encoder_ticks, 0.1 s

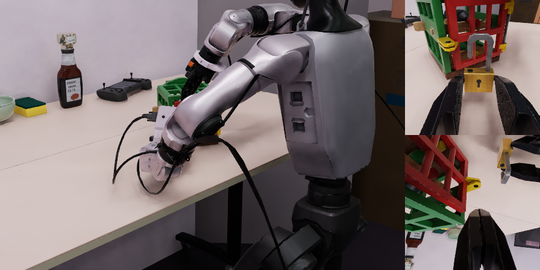R joints -109 -18 79 10 -31 -32 65, 290 101 139, 44 24 -86, -52 86 -3, 0. L joints -28 63 -71 26 -74 -54 -49, 263 141 53, 46 -88 -9, -89 -46 -2, 30. Camera -585 954 466, 66 -68 -32, -72 -69 0
811,1847,2950,2164,1693,1685,2789,0,1732,2762,1244,2344,1204,1437,1490,30

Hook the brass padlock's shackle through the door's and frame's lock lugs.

807,1840,2945,2170,1703,1682,2789,0,1731,2728,1262,2362,1167,1426,1476,0
